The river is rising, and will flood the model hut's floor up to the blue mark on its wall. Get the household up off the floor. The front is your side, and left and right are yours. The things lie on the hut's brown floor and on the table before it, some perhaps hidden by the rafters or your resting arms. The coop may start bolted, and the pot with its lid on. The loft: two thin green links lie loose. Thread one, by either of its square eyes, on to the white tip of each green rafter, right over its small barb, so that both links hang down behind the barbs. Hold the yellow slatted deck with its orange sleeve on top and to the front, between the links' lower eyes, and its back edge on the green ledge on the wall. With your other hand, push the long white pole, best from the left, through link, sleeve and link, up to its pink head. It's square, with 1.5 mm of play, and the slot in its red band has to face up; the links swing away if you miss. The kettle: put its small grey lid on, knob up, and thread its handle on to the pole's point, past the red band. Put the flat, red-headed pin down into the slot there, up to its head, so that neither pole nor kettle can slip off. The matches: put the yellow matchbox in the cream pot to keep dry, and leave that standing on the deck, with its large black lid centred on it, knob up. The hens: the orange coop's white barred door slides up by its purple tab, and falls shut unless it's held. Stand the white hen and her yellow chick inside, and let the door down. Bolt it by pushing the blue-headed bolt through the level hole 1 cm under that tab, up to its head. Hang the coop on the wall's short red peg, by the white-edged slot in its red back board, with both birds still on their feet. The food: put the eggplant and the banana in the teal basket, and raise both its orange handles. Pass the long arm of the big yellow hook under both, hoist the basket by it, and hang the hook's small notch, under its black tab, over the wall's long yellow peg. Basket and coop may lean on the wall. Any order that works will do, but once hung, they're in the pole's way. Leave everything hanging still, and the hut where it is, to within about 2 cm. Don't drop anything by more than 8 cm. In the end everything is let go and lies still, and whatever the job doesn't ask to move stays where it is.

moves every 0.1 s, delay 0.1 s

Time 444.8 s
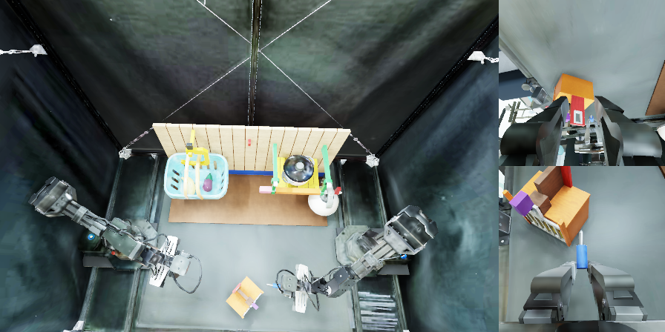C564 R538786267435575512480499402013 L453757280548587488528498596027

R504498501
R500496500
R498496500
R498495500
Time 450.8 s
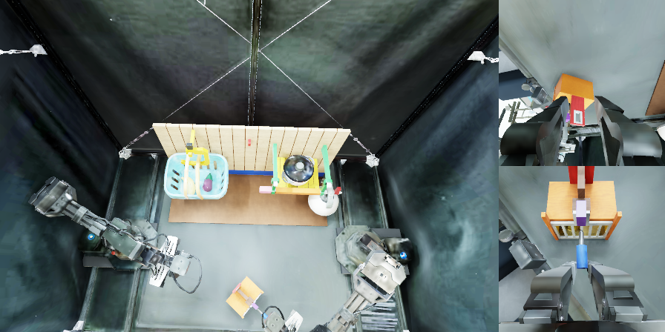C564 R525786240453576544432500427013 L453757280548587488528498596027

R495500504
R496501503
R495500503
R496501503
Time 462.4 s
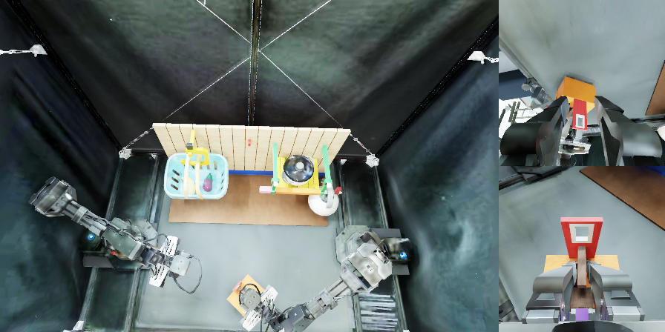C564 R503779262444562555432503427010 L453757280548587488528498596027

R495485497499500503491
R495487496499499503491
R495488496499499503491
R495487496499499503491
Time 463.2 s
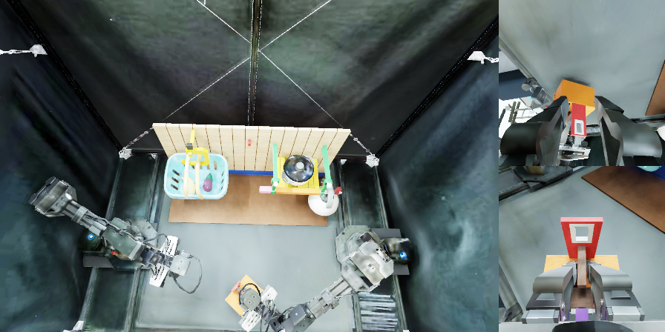C564 R501775262442561554432500427010 L453757280548587488528498596027

hold
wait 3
R496493510500503500491
R486473537502511502491
R477447577503522503491
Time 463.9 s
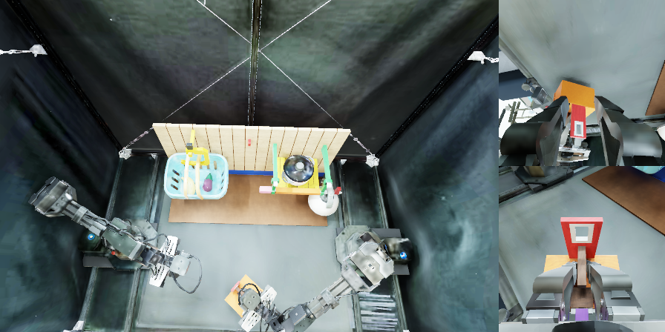C564 R501775262442561554432500426010 L453757280548587488528498596027

R477424618503534503491
R486444593501526503491
R501440602501529502491
R517432606500531500491
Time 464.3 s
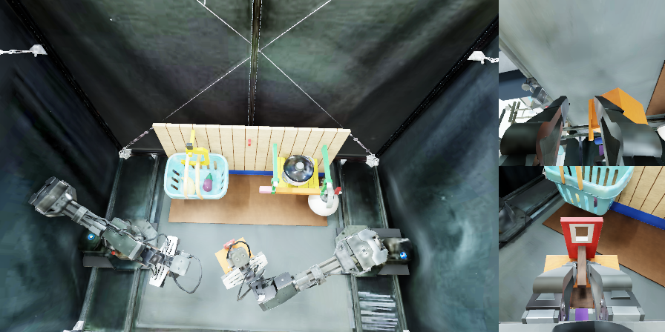C564 R494752296461556573412501453010 L453757280548587488528498596027

R533423615498535500491
R528450585498526501491
R529464564497520501491
R520477534497512500491
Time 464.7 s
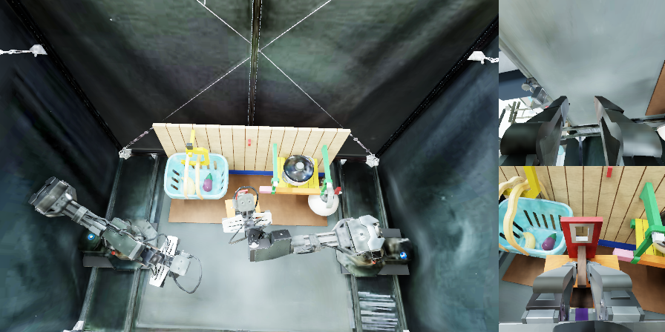C564 R503730330489557582401500486010 L453757280548587488528498596027

R512485518498507500491
R505495511499504500491
R500501503
R499503501
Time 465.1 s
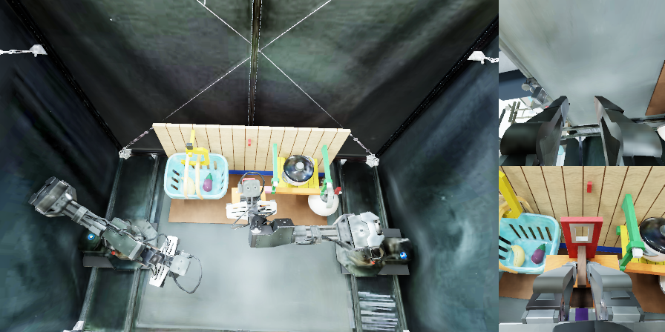C564 R507724336496558581400500494010 L453757280548587488528498596027

R499503500
R499503500
R499503501
R498503501
R499503501
R499502501
R499502501
R500502501
R500502501
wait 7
R500502506
R501501512500502500491
R501501517499503500491
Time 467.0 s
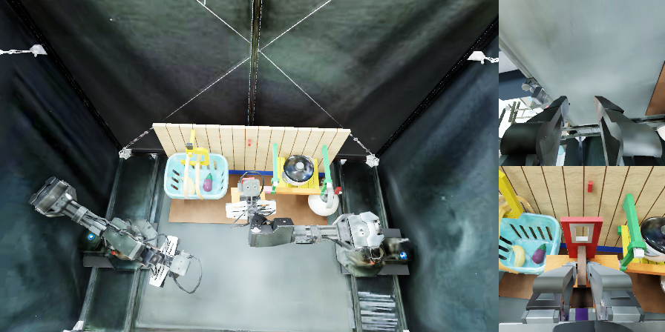C564 R507724337495559581400500495010 L453757280548587488528498596027

R501502518499503500491
R500500518499503500491
R499497511
R499497510499502501491
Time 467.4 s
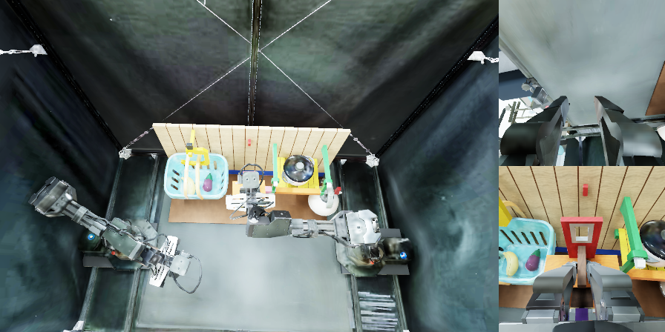C564 R508726343500559580400501499010 L453757280548587488528498596027

R500496511
R500497515499503501491
R500497517499503501491
R500497517499503502491
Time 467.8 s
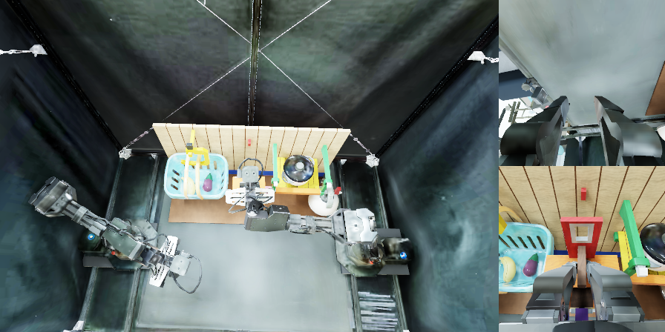C564 R508726347502560580400501501010 L453757280548587488528498596027

R500497516
R500497516499501501491
R499497516
R499496517
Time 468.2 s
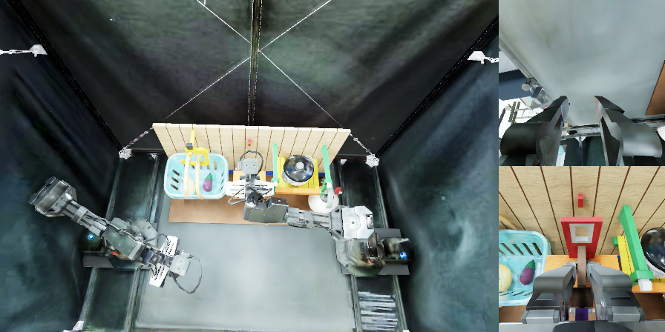C564 R508727353504561579400501504010 L453757280548587488528498596027

R499497513500501502491
R499496513
R499497514
R498497515
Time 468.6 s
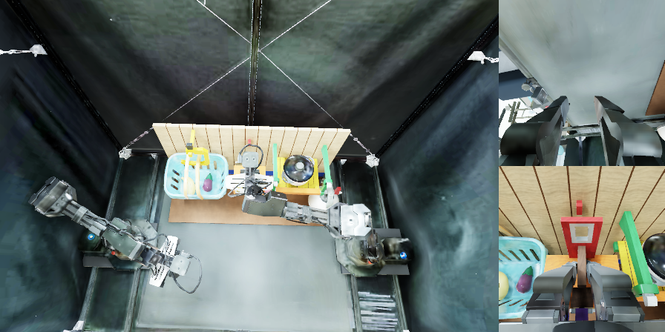C564 R509727359505561579400501505010 L453757280548587488528498596027

R499496517
R499496512
R499496512
R499497513
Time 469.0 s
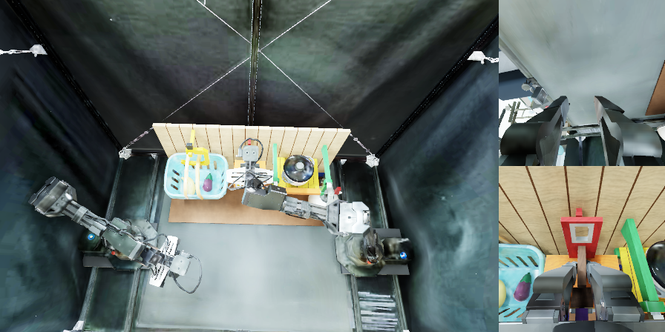C564 R509728364505561579400501505010 L453757280548587488528498596027

R499498515
R499497516
R499496511
R499500506
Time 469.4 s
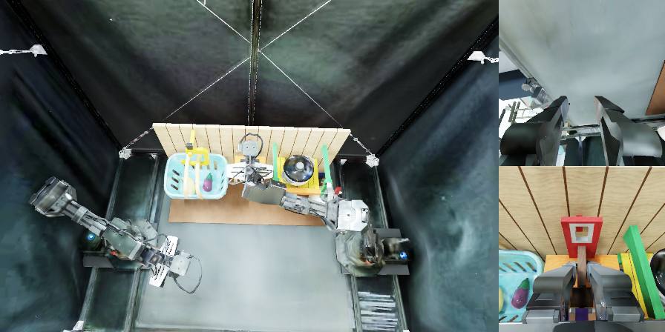C564 R509728369505561579400501505010 L453757280548587488528498596027

R498504503
R498507502
R500507502
R501506501
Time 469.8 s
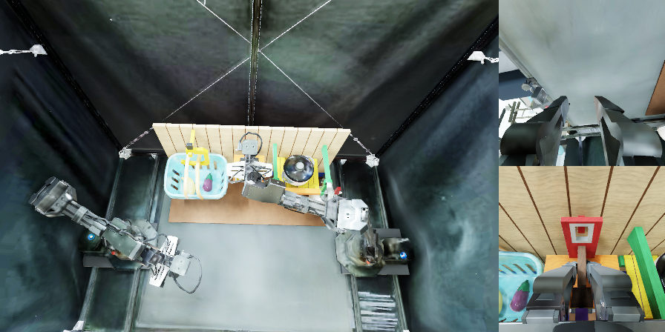C564 R508730371504561579400501504010 L453757280548587488528498596027

R501505501
R501503500
R501502500
R501501500
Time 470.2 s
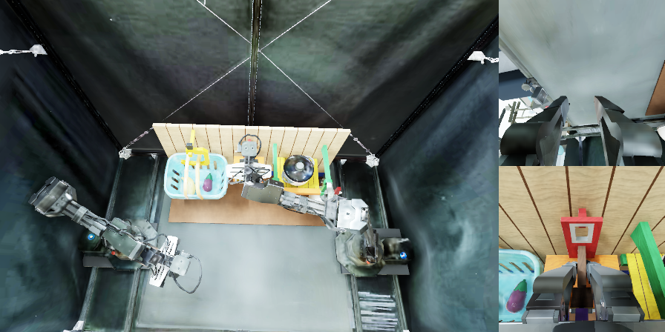C564 R508734371504561579400502504010 L453757280548587488528498596027

R502499500
R503497501
R502497501
R502496502
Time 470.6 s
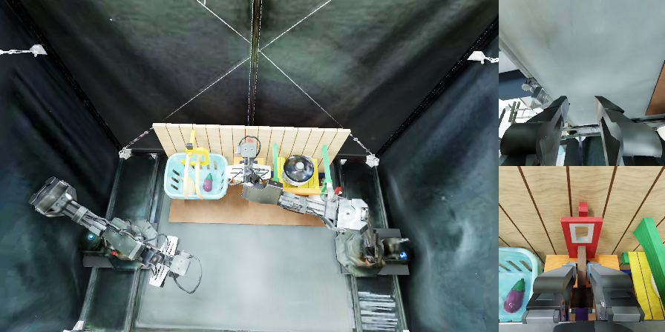C564 R508737372505561579400502504010 L453757280548587488528498596027

R502495502
R502496502
R503497502
R502496501
